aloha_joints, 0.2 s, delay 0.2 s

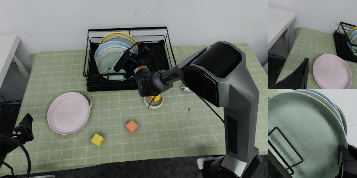R joints 38 121 -54 33 -51 -64, 458 -65 176, 93 20 -31, 36 -61 70, 5. L joints 3 2 2 -5 21 -11, 174 298 237, 93 0 -36, 8 -98 21, 100. Camera -30 -23 702, 52 -6 -85, -10 -99 1
[0.047, 0.038, 0.030, -0.096, 0.366, -0.185, 1.00, 0.662, 2.118, -0.939, 0.574, -0.883, -1.116, 0.05]

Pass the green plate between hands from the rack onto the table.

[0.047, 0.038, 0.030, -0.096, 0.366, -0.185, 1.00, 0.666, 2.022, -0.934, 0.615, -0.831, -1.174, 0.00]
